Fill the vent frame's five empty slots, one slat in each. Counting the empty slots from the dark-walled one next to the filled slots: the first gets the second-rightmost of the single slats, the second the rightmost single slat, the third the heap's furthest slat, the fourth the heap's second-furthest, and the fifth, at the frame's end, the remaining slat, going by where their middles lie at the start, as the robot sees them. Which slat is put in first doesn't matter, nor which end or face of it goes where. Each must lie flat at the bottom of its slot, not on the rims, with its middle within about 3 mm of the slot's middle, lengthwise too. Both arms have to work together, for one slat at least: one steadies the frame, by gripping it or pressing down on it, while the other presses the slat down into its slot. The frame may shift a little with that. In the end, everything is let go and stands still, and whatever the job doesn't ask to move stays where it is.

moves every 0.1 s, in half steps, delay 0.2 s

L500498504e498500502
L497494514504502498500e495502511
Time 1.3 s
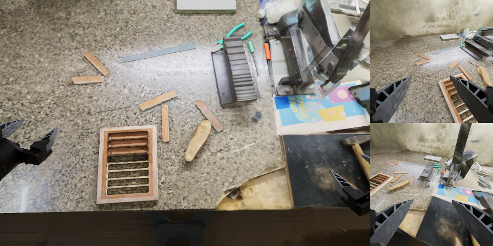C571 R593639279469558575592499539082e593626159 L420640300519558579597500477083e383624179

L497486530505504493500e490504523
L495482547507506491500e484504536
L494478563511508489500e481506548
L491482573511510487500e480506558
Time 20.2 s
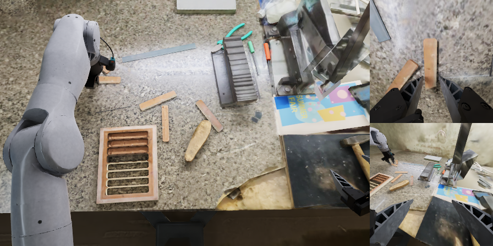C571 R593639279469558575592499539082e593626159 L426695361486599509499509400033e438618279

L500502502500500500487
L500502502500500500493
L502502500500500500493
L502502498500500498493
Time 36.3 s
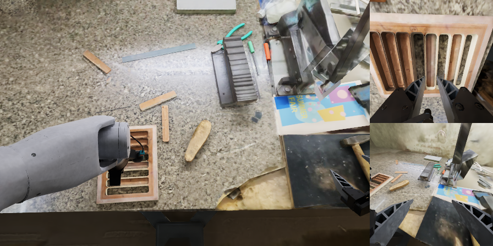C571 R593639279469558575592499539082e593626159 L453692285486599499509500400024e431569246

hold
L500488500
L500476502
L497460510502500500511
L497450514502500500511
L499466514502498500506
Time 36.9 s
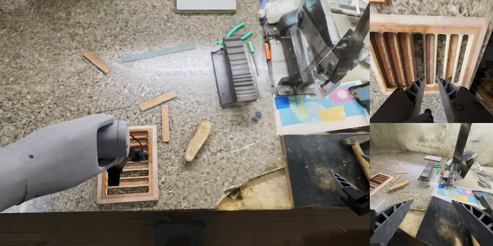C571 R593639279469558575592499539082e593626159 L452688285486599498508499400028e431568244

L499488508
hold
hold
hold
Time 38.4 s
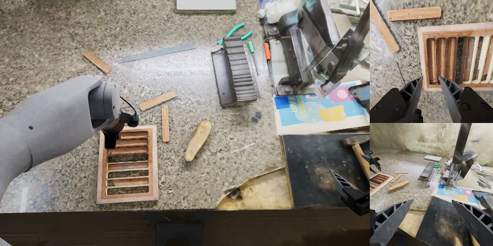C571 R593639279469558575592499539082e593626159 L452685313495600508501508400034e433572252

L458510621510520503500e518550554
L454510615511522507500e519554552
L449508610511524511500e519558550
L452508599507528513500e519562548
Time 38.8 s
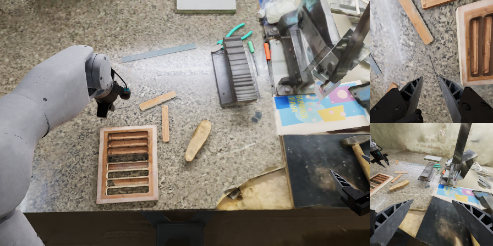C571 R593639279469558575592499539082e593626159 L443686341496598518485517403034e437583263

L453506591506530516500e519566544
L458506581504530518500e518566540
L461504570502530520500e518564534
L468502560502530522500e517562528
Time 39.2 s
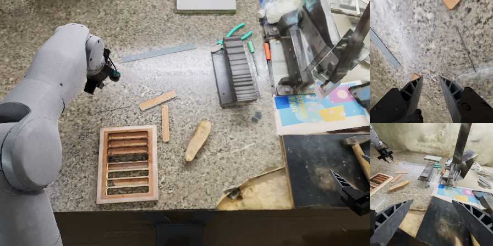C571 R593639279469558575592499539082e593626159 L433687360491597524462519409034e441595272

L475500551502528522500e517558524
L482500542500526520500e516556520
L487500533498524518500e514554517
L491500527498520516500e511546513
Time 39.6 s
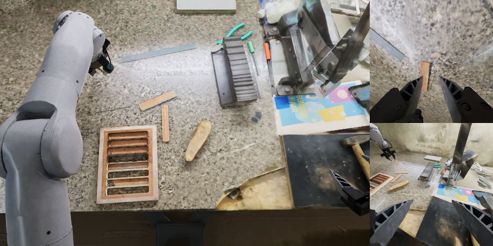C571 R593639279469558575592499539082e593626159 L428686371482594527442512420034e444606277

L494498521497516514500e509538509
L497500514499512510500e507526505
L501500508501508506500e504512504
Le502504502
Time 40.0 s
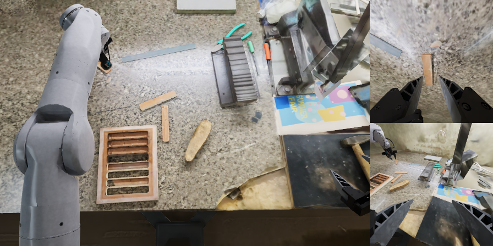C571 R593639279469558575592499539082e593626159 L426686375476593528432504427034e445613279

L504500502
L504500502
L504502500
L506502499
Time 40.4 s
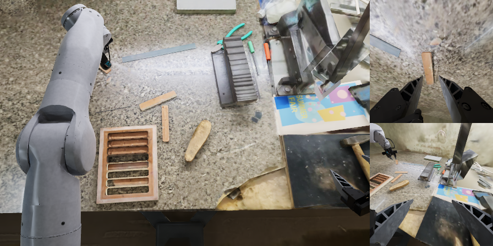C571 R593639279469558575592499539082e593626159 L425685375475592529430503428034e446614280

L504500502
L504500502
L504502500
L504502500
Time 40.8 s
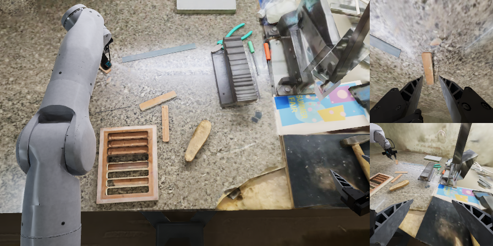C571 R593639279469558575592499539082e593626159 L426685375475592529430503428034e446614280

L504500502
L504500502
hold
hold
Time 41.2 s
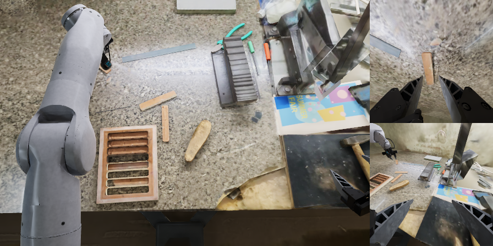C571 R593639279469558575592499539082e593626159 L426686375475592529430503428034e446614280

hold
hold
hold
hold
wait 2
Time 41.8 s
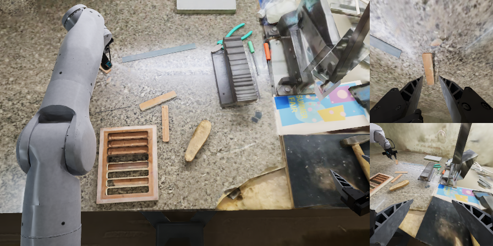C571 R593639279469558575592499539082e593626159 L426686375475592529430504428034e446615280

L504510502500498498500
L506522501502494498500
L508528501504492496500
L508528501502494496500
L506528501502494498500
L504520500
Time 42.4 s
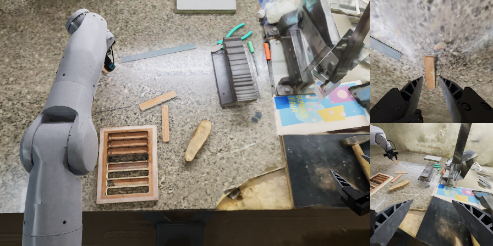C571 R593639279469558575592499539082e593626159 L427690376476593529433506426034e446617280

L504516500
L500516502
L500514502
L500510500
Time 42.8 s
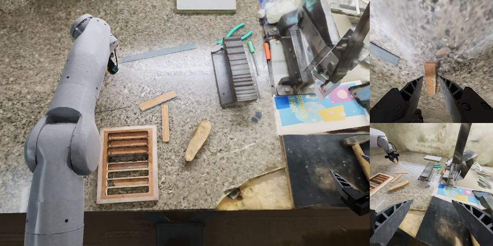C571 R593639279469558575592499539082e593626159 L428694376475592529435506425034e447619280

L498504500500500500476
L498502500500500500476
L498502500500500498486
L498502498500500498493
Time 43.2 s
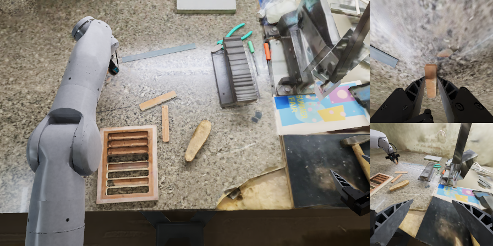C571 R593639279469558575592499539082e593626159 L428695376475592529435507425017e447620280

L498502498500498500493
L500502498500498500493
L500486500
L500472500
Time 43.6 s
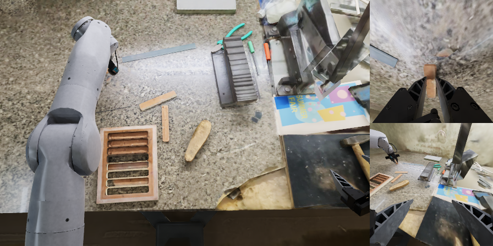C571 R593639279469558575592499539082e593626159 L428695376475592530435507424017e446619280

L500442502
L500424502
L508414479
L518414456
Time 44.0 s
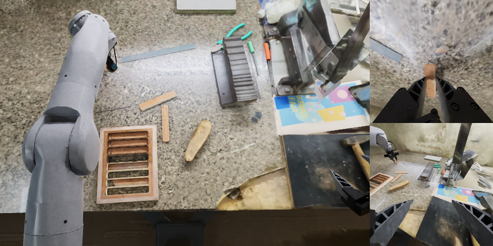C571 R593639279469558575592499539082e593626159 L428686375475593529435506424017e447612278

L522420439
L522432437
L512462463
L503482490
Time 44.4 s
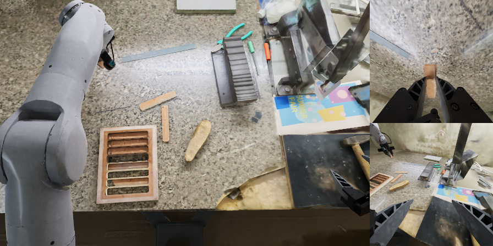C571 R593639279469558575592499539082e593626159 L432674366476593529435507424017e449596273

hold
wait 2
L504500500e500496498
L516504494501496494490e500494496
L533512487503490488490e501488492
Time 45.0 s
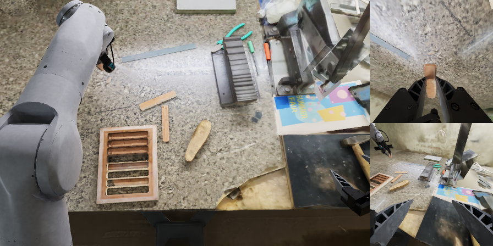C571 R593639279469558575592499539082e593626159 L433670363476592529435507424017e450589269

L546516479504484483490e501482488
L561520468504482481490e502476484
L572522456502478480490e502472480
L579524444500474480490e502472478
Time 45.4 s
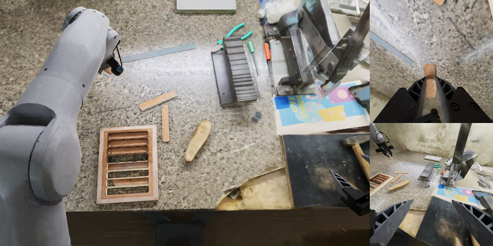C571 R593639279469558575592499539082e593626159 L442674359482594530445516418017e450586267

L581524431500472482490e503468474
L580524415496472484490e503466470
L574522402493470487490e503466470
L567520389489470493490e503468468
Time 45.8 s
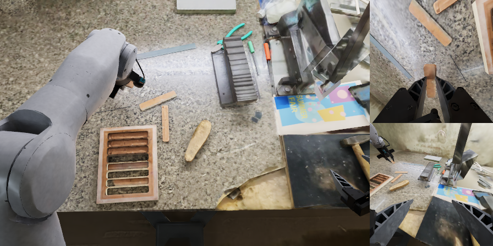C571 R593639279469558575592499539082e593626159 L456679348488595527463521409017e451581263

L556518376488472499490e502468466
L543516367488474503490e502468464
L526510363487476509490e502470464
L512506364485480514490e502474466
